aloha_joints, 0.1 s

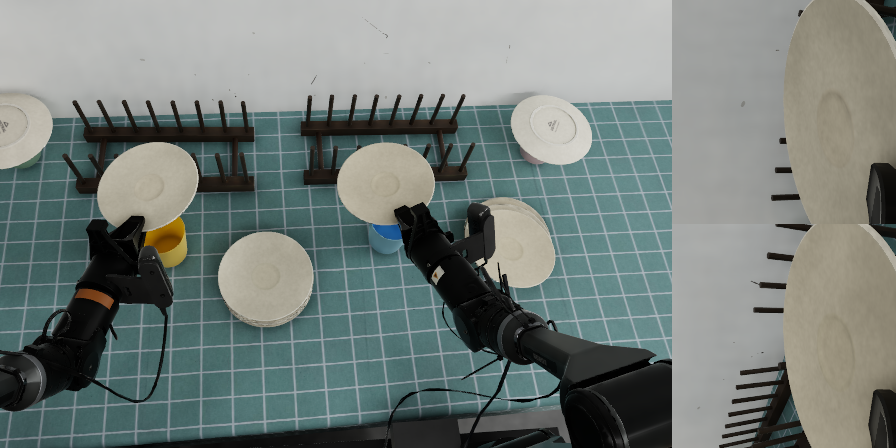R joints 13 87 -22 -5 -36 84, 357 -203 153, 86 26 -44, -37 -28 -89, 5. L joints -21 87 -18 -9 -49 82, 352 190 156, 91 -24 -32, -36 -12 -92, 5. Camera -1 -6 910, 42 -11 -90, -7 -99 9
[-0.370, 1.514, -0.322, -0.157, -0.853, 1.429, 0.05, 0.229, 1.510, -0.381, -0.095, -0.634, 1.459, 0.05]

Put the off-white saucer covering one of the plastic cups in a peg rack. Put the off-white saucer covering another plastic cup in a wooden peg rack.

[-0.362, 1.477, -0.453, -0.236, -0.624, 1.297, 0.00, 0.236, 1.466, -0.539, -0.173, -0.342, 1.374, 0.00]
